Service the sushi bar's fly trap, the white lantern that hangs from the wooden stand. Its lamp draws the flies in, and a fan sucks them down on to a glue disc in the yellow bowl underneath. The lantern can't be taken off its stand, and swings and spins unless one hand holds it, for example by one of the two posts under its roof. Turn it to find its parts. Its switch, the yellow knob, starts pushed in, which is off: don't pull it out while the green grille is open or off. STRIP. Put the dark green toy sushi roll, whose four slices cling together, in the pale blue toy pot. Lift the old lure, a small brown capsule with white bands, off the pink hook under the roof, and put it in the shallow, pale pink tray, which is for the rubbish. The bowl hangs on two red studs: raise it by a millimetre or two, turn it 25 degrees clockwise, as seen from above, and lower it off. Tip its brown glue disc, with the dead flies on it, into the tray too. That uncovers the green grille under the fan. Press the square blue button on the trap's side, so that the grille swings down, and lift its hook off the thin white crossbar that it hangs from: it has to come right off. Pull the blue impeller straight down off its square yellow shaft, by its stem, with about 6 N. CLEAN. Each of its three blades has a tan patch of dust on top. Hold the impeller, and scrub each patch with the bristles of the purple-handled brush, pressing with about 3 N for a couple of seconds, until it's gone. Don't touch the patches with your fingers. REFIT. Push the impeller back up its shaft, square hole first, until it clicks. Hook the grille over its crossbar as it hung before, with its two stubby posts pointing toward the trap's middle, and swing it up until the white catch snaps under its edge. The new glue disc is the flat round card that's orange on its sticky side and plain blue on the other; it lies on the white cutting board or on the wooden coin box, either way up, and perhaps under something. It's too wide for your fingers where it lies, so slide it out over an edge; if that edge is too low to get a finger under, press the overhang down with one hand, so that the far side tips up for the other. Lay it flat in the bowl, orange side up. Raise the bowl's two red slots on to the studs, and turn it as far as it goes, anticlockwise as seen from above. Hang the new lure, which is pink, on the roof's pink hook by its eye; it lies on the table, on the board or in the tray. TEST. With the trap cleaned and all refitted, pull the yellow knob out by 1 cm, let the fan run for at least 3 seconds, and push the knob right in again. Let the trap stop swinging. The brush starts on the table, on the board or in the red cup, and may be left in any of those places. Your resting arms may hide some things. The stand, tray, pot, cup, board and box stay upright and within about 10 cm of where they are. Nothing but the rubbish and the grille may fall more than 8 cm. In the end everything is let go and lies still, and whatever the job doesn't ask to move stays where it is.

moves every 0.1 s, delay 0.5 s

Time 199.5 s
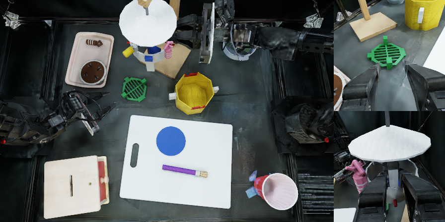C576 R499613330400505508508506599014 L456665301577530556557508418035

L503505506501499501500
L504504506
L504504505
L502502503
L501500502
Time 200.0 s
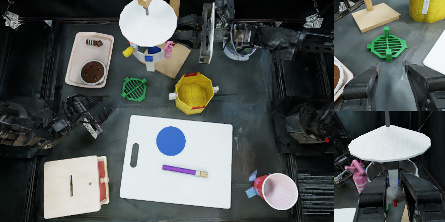C576 R499613330400505508508506599014 L456669300573534560561509421035

L500498501
L500498501
L499498501
L499498501
L499499501
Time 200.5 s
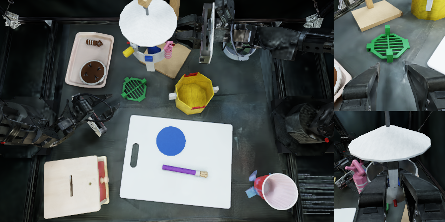C576 R499613330400505508508506599014 L458671302571534561562510422035

L498499502
hold
hold
hold
hold
hold
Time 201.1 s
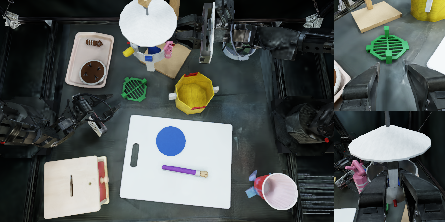C576 R499613330400505508508506599014 L458671302572533561562510422035

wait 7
L508503506500499500500
L514506513
L516508516
L516508513
L514506508
L512505505
L510503502
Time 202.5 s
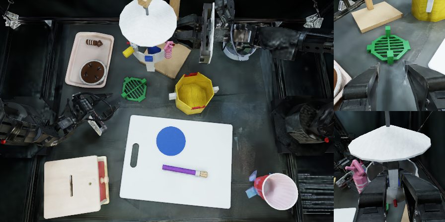C576 R499613330400505508508506599014 L459671304572534561562510422035

L507502500
L505501499
L504501500
L504501500500499500465
L503500500500499500465
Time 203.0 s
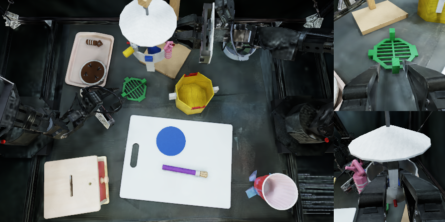C576 R499613330400505508508506599014 L463674309571534562563510423035

L501500499500500500479
L501500499500500500489
L500500499500500500489
L501500499500500500489
L500491499
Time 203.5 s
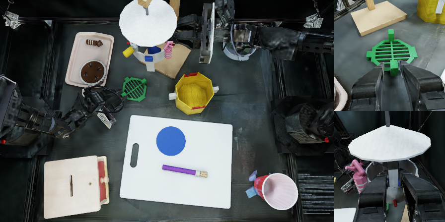C576 R499613330400505508508506599014 L464674309571534562563510423016

L501482499
L500472501503502501490
L498468503507503502490
L496472506511505503490
L495477509514506504490
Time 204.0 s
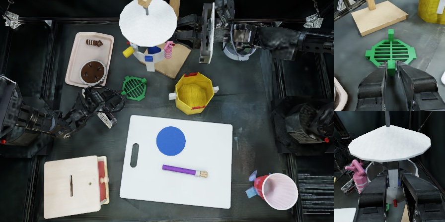C576 R499613330400505508508506599014 L464674309570534562563511423011

L495482511516506505490
L496485511516506504490
L497486510517507504490
L496487511518507505490
L496491510516507505490
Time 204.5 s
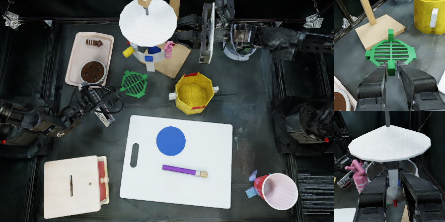C576 R499613330400505508508506599014 L465663310573530561558521421011

L495495509513505505490
L496497508512505504490
L496497507511505504490
L496497507511505504490
L495498507511504504490
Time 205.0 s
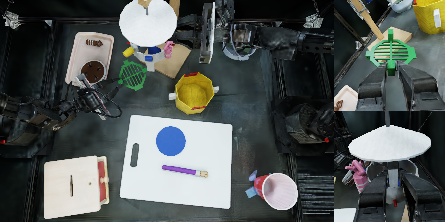C576 R499613330400505508508506599014 L464656314578520560547546424011

L496498506511504504490
L496499506510505504490
L496498507510505504490
L495499507510504504490
L495499506510504503490
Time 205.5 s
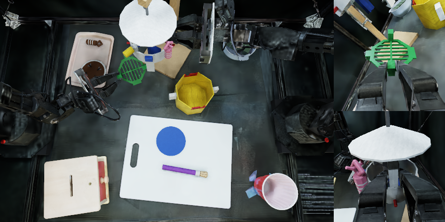C576 R499613330400505508508506599014 L464654317581514557537563432011

L496498505510504503490
L495499506510504504490
L495499506510505504490
L495500506510505504490
L495500506510505504490
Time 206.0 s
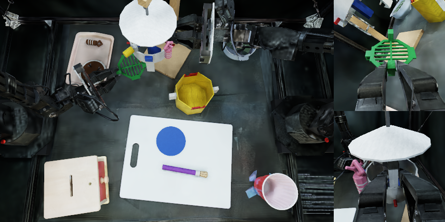C576 R499613330400505508508506599014 L464653320585509553528576442011

L496500507513506505490
L497500508515507505490
L497501509515507505490
L498501508515507504490
L499504508515507504490
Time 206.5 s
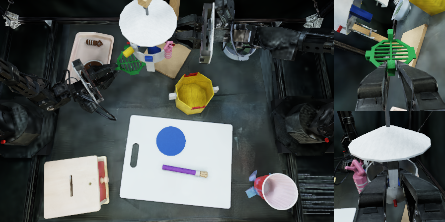C576 R499613330400505508508506599014 L463652323588505548519587455011

L499506508515508504490
L505504507513507503490
L510501506511506502490
L521496502506504501490
L526493502
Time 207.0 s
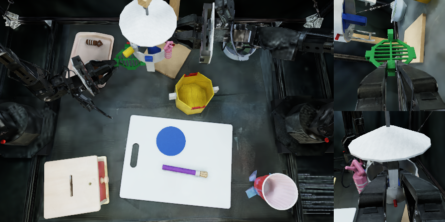C576 R499613330400505508508506599014 L461653326591504540507596474011

L522491499
L520489499
L518489501
L518488501
L514490500
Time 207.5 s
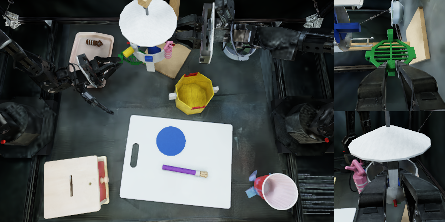C576 R499613330400505508508506599014 L465654330594503533499600494011

L512490501
L511490502
L510490501
L510490500
L510491500
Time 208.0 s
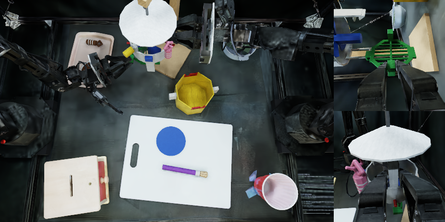C576 R499613330400505508508506599014 L473652330595504532498600494011

L511490500
L508491501
L505491501
L502492501
L502492500
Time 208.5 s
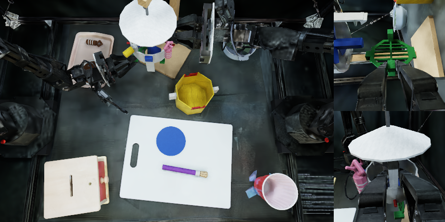C576 R499613330400505508508506599014 L477651330595504532498600494011

L502492500
L502492500
L502495500
L501496500
L501497500
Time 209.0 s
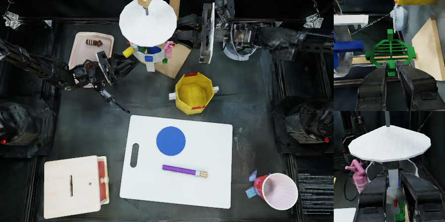C576 R499613330400505508508506599014 L479651330595504532498600494011

hold
hold
hold
hold
L500500502500500498490
